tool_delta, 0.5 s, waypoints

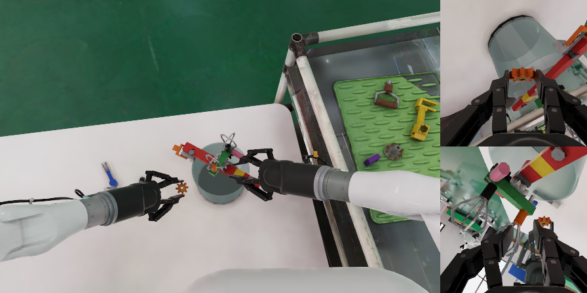R 39 813 289, -72 61 34, 0 48 -87, 26. L -105 880 263, 53 75 40, -6 -44 90, 33. Camera 1037, 0 92 40, 100 0 0

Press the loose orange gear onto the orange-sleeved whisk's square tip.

R495504508501491542501 L459498519503495458467
